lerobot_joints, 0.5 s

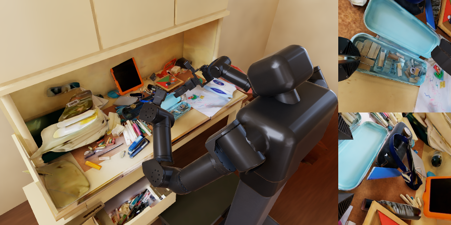R joints -51 -21 28 -66 -32 57 41, 643 -93 52, 39 73 -56, 64 -65 -41, 84. L joints -35 28 -32 -104 -10 60 -66, 525 83 37, 25 -59 -76, -92 -38 -1, 4. Camera -212 686 930, 57 -49 -66, -65 -76 0
{"right_j1.pos": -50.7, "right_j2.pos": -20.7, "right_j3.pos": 27.6, "right_j4.pos": -66.1, "right_j5.pos": -31.8, "right_j6.pos": 56.6, "right_j7.pos": 41.1, "right_grip.pos": 89, "left_j1.pos": -35.0, "left_j2.pos": 27.5, "left_j3.pos": -31.8, "left_j4.pos": -103.8, "left_j5.pos": -10.1, "left_j6.pos": 59.6, "left_j7.pos": -66.1, "left_grip.pos": 5}

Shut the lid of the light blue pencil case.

{"right_j1.pos": -52.6, "right_j2.pos": -17.3, "right_j3.pos": 28.8, "right_j4.pos": -60.8, "right_j5.pos": -30.4, "right_j6.pos": 53.9, "right_j7.pos": 40.7, "right_grip.pos": 90, "left_j1.pos": -35.0, "left_j2.pos": 27.5, "left_j3.pos": -31.9, "left_j4.pos": -103.8, "left_j5.pos": -10.1, "left_j6.pos": 60.0, "left_j7.pos": -66.2, "left_grip.pos": 4}
